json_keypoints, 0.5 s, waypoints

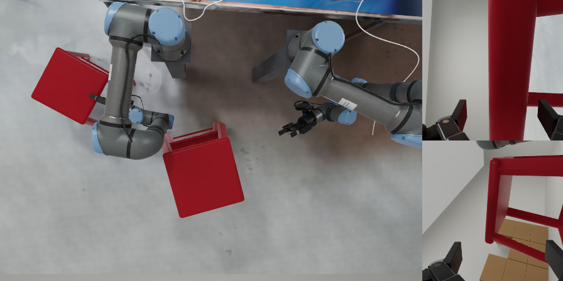R -368 -260 -122, -46 85 27, 1 31 -95, 88. L -218 705 -356, 35 94 0, 0 -1 -100, 76. Camera -291 192 1218, -9 -8 -99, 5 -100 7
{"right": {"points": [-312.4, -361.7, -154.1, -368.1, -276.7, -70.7, -367.0, -243.6, -173.1]}, "left": {"points": [-260.3, 592.3, -355.3, -217.8, 704.3, -403.9, -218.2, 704.9, -307.6]}}

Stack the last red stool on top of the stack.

{"right": {"points": [-312.3, -361.4, -153.9, -368.1, -276.4, -70.6, -366.9, -243.3, -172.9]}, "left": {"points": [-257.6, 606.1, -354.1, -214.9, 718.1, -378.5, -214.7, 718.3, -331.0]}}
